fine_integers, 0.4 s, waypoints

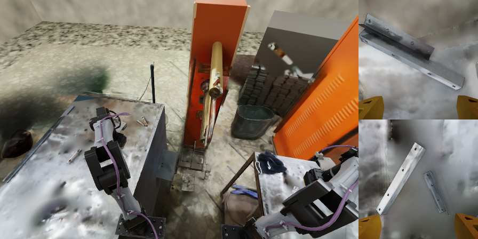R 185 -495 178, 8 -10 -99, -12 -99 10, 60. L 351 434 108, 22 12 -97, -17 -97 -16, 56. Camera -94 67 852, 65 4 -76, 9 -100 2
18546,-49495,17790,30338,-1752,1239,5988,35097,43389,10822,-29673,2793,-3199,5575

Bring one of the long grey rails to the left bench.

19245,-49881,15470,30442,-3711,863,5396,35050,43363,10788,-29693,2795,-3166,5581
